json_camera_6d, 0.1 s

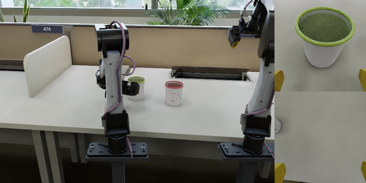R 434 -182 986, -2 62 78, 100 0 2, 94. L -49 -14 1176, 44 12 89, 88 12 -46, 94. Camera 536, 0 -92 -40
{"right": {"position": [0.434, -0.182, 0.986], "rotation": [-0.012, -0.783, 0.622, 1.000, 0.000, 0.020], "gripper": 0.094}, "left": {"position": [-0.049, -0.014, 1.176], "rotation": [0.161, -0.985, 0.055, 0.881, 0.118, -0.458], "gripper": 0.094}}

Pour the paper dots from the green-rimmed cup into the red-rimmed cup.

{"right": {"position": [0.434, -0.182, 0.986], "rotation": [-0.012, -0.783, 0.622, 1.000, 0.000, 0.020], "gripper": 0.094}, "left": {"position": [-0.048, -0.026, 1.176], "rotation": [0.182, -0.979, -0.088, 0.832, 0.201, -0.517], "gripper": 0.094}}
